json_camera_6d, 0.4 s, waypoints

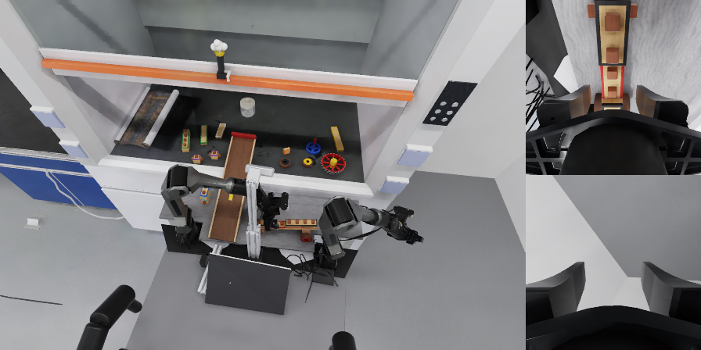R 577 251 1155, 66 42 63, -60 -21 77, 53. L 55 182 1176, 40 59 70, 10 -79 61, 56. Camera 1108, 1 -58 -82
{"right": {"position": [0.577, 0.251, 1.155], "rotation": [-0.452, 0.885, -0.114, -0.604, -0.210, 0.769], "gripper": 0.053}, "left": {"position": [0.055, 0.182, 1.176], "rotation": [-0.909, 0.178, 0.376, 0.098, -0.788, 0.608], "gripper": 0.056}}

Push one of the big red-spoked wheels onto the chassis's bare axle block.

{"right": {"position": [0.529, 0.261, 1.169], "rotation": [-0.474, 0.776, -0.415, -0.728, -0.081, 0.681], "gripper": 0.054}, "left": {"position": [0.052, 0.187, 1.182], "rotation": [-0.919, 0.156, 0.361, 0.106, -0.786, 0.609], "gripper": 0.058}}
